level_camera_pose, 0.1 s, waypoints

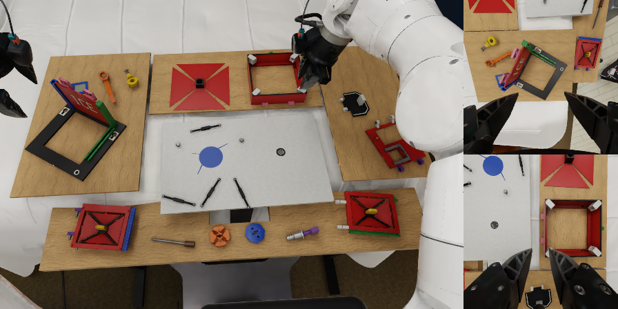R 185 583 500, -23 97 -1, -6 -1 100, 29. L -428 486 373, 0 100 0, 6 0 -100, 83. Camera 735, 0 90 44, 100 0 0
R546646375477597499494499600029 L393621343500600500506500400083

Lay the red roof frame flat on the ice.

R540650377475597499494500600028 L393621343501600501507501400083
